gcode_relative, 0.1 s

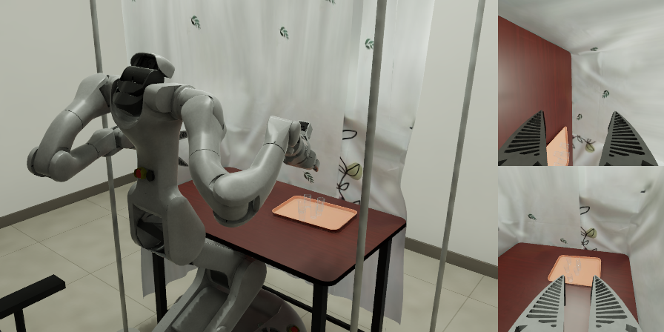R 397 -277 314, 79 28 -54, 28 -96 -9, 48. L 364 261 269, 93 0 -37, 37 -1 93, 119. Camera -930 -1144 890, 72 61 -34, 65 -76 0

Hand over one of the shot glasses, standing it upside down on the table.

T1 G91 G1 X13.5 Y9.9 Z-19.7 A-1.8 B-1.0 C0.3 S43.1
